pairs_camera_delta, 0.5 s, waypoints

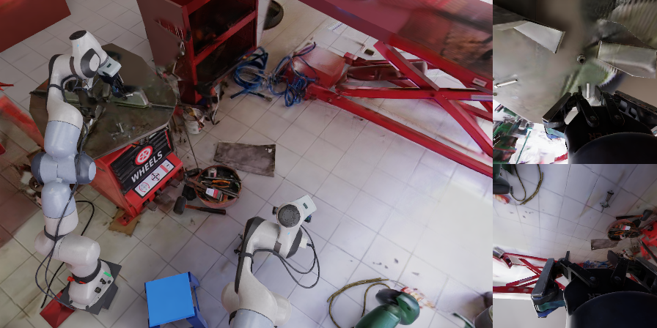R 181 197 1510, 15 11 98, -96 -21 17, 88. L -546 -310 1727, 24 51 83, -23 -80 55, 37. Camera 1252, 0 -57 -82

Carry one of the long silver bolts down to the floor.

L: position x=+0 y=+2 z=+2 rotation rx=+0.0 ry=+0.0 rz=+0.1 grip=-37
